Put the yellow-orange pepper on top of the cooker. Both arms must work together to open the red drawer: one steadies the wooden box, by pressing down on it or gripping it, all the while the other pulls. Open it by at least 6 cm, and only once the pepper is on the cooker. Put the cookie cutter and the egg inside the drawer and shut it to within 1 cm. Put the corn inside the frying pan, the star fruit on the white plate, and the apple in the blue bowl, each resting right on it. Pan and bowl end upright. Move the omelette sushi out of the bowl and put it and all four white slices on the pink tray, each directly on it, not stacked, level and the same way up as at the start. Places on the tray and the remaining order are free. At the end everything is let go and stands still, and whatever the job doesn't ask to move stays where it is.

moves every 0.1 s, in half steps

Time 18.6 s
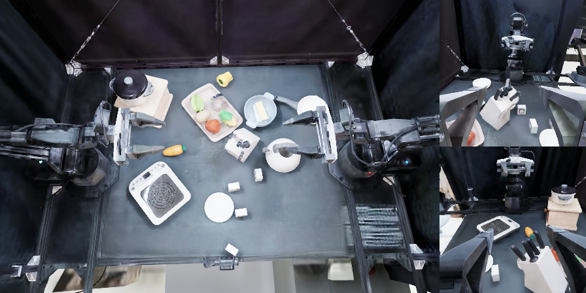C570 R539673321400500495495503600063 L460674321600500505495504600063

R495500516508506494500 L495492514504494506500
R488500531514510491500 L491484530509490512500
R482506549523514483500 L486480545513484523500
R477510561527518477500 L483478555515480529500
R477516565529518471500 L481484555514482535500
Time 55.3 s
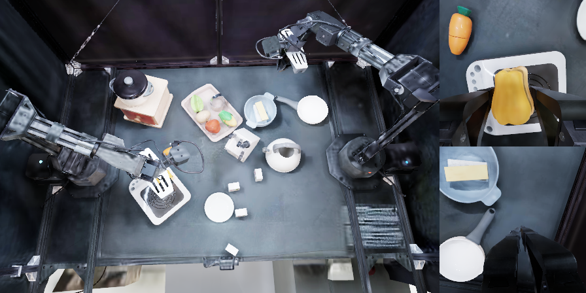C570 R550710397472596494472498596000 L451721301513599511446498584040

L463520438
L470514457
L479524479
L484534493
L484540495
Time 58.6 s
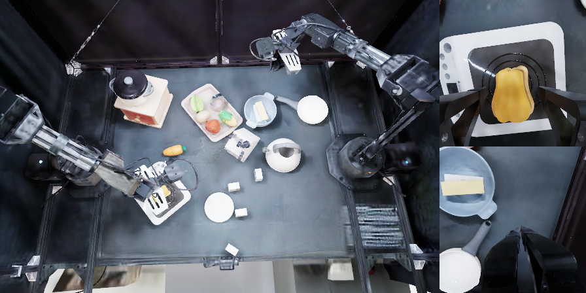C570 R543710397468595497472493596001 L447730293514598511447498585060

R426494493507498512505 L492456494
R412494492507498514500 L493440488498502496500
R406494490507496516500 L495434486498500494500
R406492490507496516500 L495432486500498492500
R408492492509498518505 L495434488500494492500
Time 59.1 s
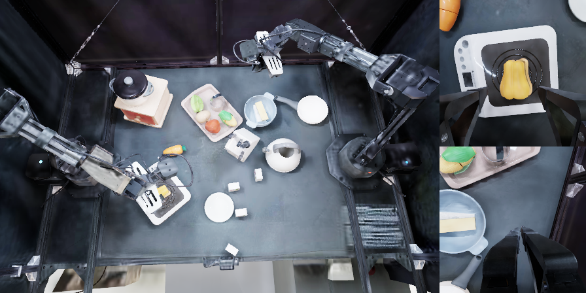C570 R525709396458591502472485595001 L445719292516598513445498583060

R408490492509498518505 L489456516506490490500
R406490492507498518505 L480478545511484488500
R406490490507498518505 L473492563513480489500
R406490488507498518505 L467504573514482491495
R406488490507498520505 L464508580516482495495
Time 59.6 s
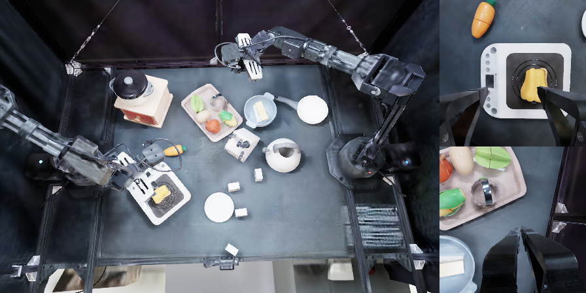C570 R507708395447585506473476593001 L441714302522595522435498576057

R406486490505498520505 L464510580516484497500
R406486490505498520505 L464512582518482497500
R406486488507498520505 L464512582520480499500
R407484486507496520505 L462512582522480499500
R406484488507496522505 L462512582522480503494
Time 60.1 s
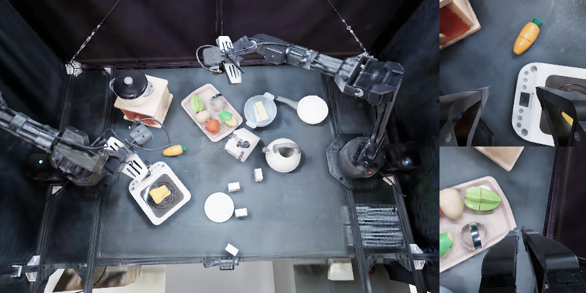C570 R490708394437577509475470592002 L435715317522591536426492566056

R406482490505498522505 L464512580522480505494
R406482488505498522500 L462512580522478507500
R407480486507496522500 L462512576522478511500
R407480486507496522500 L462512574521478513500
R407478486507496522500 L465512572521480515500
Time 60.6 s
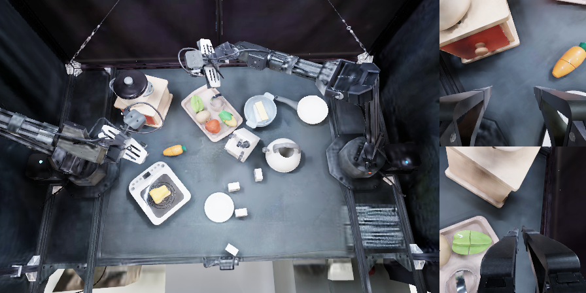C570 R471707392427567510479463591003 L428717333512585551417480552051

R406476488507496522500 L467512571519480515494
R408476488507496522500 L469510569517480515494
R409476486507496522500 L471510565517480515500
R415486486507496522500 L479518557515482513500
R419496484507496522500 L486526549514484511500
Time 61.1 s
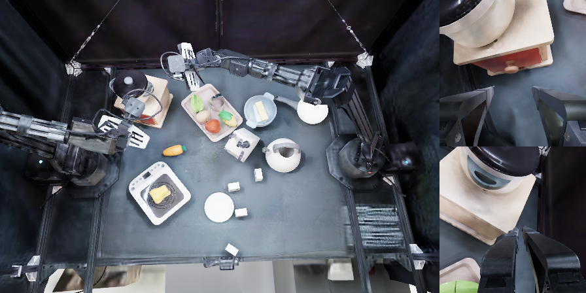C570 R451707391417555511483457589003 L423718348496578563412468534045

R447494487503498516500 L490522532510490506500
R469504488502500510500 L493514516506496504500
R484510491502500506500 L496508504
R488506493 L494508502
R492508490 L494508502
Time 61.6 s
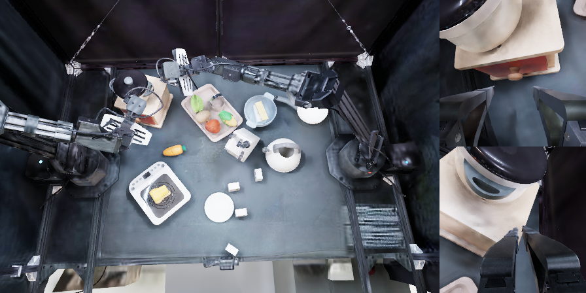C570 R445712391415551511485455588003 L423720350493576565411466531045

R495512488 L494508502
R497512486 L494506500
R499514486500498500500 L494506500
R499506486 L494506500
R499504486 L494506500
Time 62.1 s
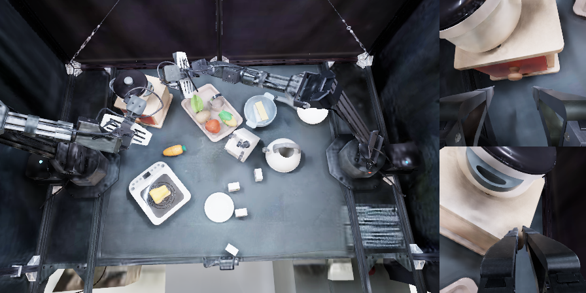C570 R445715391414551511485455588003 L423720350493576565411466531045

R499508486500498498500 L494506500
R499506486 L494506500
R501512486 L494506500
R501518486500496496500 L494506500
R501520484500496496500 L494506500
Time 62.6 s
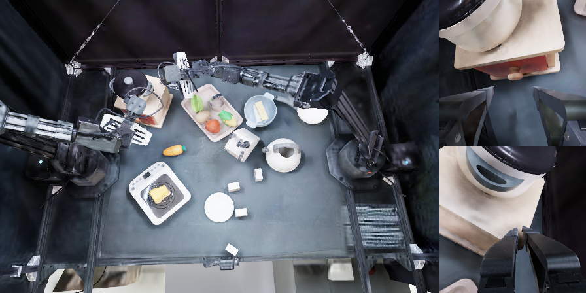C570 R445716391414550511485454588003 L423720350493576565411466531045

R501518484498496496500 L496506500
R501518486 L498504500
R503518486
R503518486
R501518486
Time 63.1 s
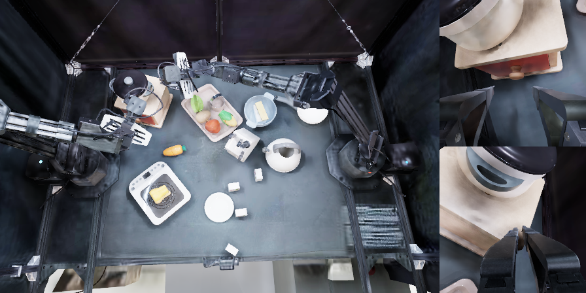C570 R445716391414550511485454588003 L422721350492576565411465530045

R501518486
R501518486
R501518486
R501518486
R503518488
R503518488
R503518488
R501518486
R503520486500496494500 L499514516
R504522490500496494500 L499526530500498500500
R504522490500496494500 L494528532
R504524490500498494500 L493526528
R506524492498498494500 L495524522
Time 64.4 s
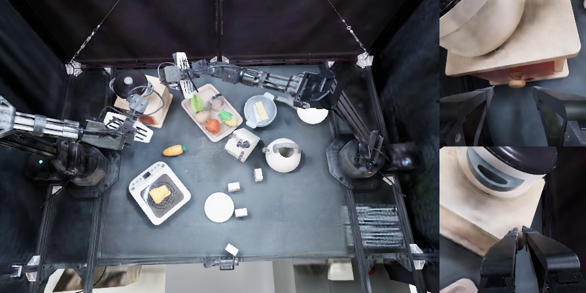C570 R445716391414550511485454587003 L422725355492576565412464530045

R506526492500496492500 L497522520
R506526492500496492500 L495518516
R506524492498498494500 L495514512
R506526492498498494500 L495512512
R508530494498498494500 L495512512
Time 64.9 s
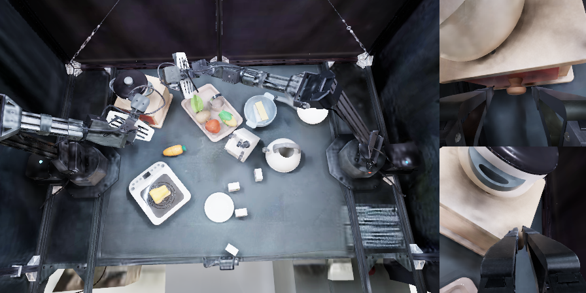C570 R445716391414550511484453587003 L422729358492576565412464531045

R508528494498498492500 L493514514
R508528494498498492500 L495512512
R508528492498498494500 L496508508498496500460
R506530492498498494500 L494504504500496500460
R506526494498498494500 L496500502500498500468
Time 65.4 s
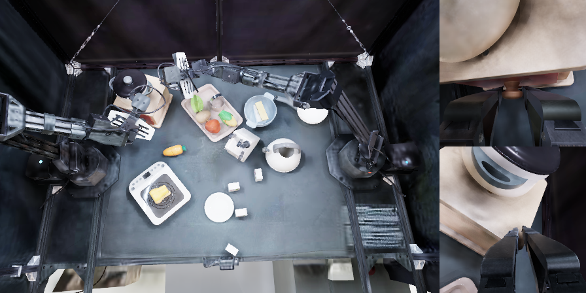C570 R445716391414550511483453587003 L422731359492576565412465531021

R506528494498498494500 L496498502500496500479
R508528494498498494500 L496498502500496500479
R508528494498498494500 L494500502500496500479
R508528494498498494500 L494500502
R506528492498498494500 L496498502
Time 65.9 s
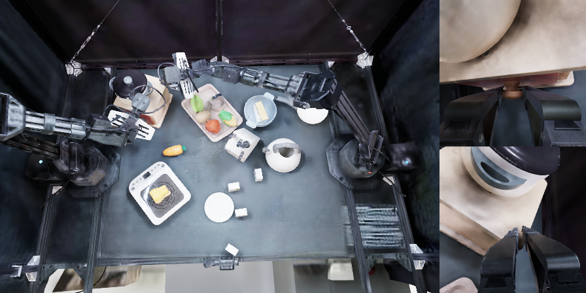C570 R445716391414550511483453587003 L422731359492576565412465531021

R506528492498498494500 L496498502
R506528492498498492500 L494500502
R508528494498498492500 L494500502
R508530494498498494500 L496498502
R508530494498498494500 L496498502
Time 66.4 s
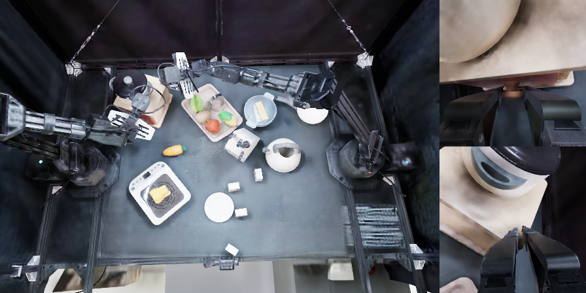C570 R445716391414551511483453586003 L422731359492576565412465531021

R508530494496498494500 L494500502
R506528494496500494500 L494500502
R506528494498498494500 L496498502
R508530494498498492500 L496498502
R508530494498498492500 L494500502
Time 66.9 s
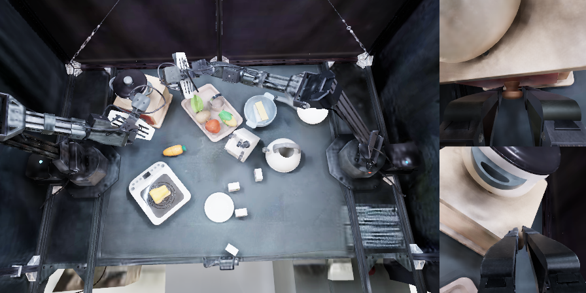C570 R445716391414551511483453586003 L422731359492576565412465531021

R508532494498498492500 L494500502
R508530492496498494500 L496498502
R506528492496498494500 L496498502
R508530494498498494500 L491498484
R506528492498498494500 L490498465498498500490
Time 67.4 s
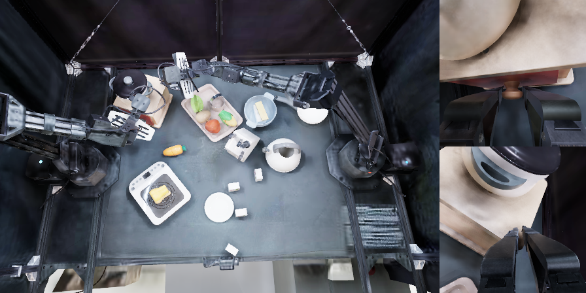C570 R445716391414551510483453587003 L421731358492576565411465530021

R506528492498498494500 L483498445498498502490
R508528494498500494500 L481498435
R506528492498500494500 L479500431498498502490
R508528494498500494500 L479500433
R508528496498500494500 L484500455
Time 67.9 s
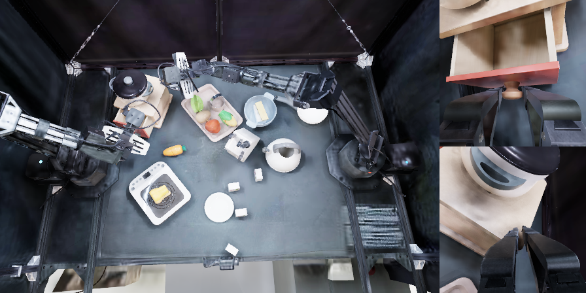C570 R445716391414550511483453586003 L418731345490576564411464529021

R508526496498500494500 L486500461
R508526496498500494500 L488498465
R508526494498500494500 L486500463
R508530494496498494500 L487500469
R508528494496498494500 L493500482
